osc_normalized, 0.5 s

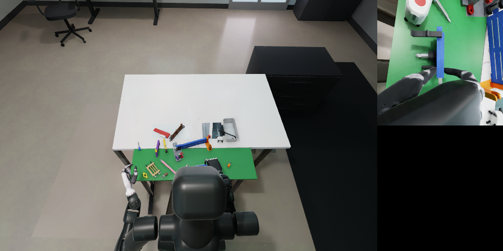R 387 -101 52, 35 39 -85, 90 10 42, 11, tips 3 95 165, 2 129 183, -10 96 122, -27 101 119, -48 106 117. L 360 341 168, 82 -53 21, 42 82 40, 15, tips -4 106 162, -3 143 171, 7 110 114, 24 113 115, 42 111 114. Camera -88 40 1249, 56 -3 -83, -4 -100 1

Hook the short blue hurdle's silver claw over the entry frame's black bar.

[0.390, -0.107, 0.194, 0.292, 0.376, 0.191, 1.00, 0.000, 0.000, 0.000, 0.000, 0.000, 0.000, 0.000, 0.000, 0.000, 0.000, 0.000, 0.000, 0.000, 0.000, 0.000, 0.000, 0.000, 0.000, 0.000, 0.000, 0.000, 0.58, 0.000, 0.000, 0.000, 0.000, 0.000, 0.000, 0.000, 0.000, 0.000, 0.000, 0.000, 0.000, 0.000, 0.000, 0.000]
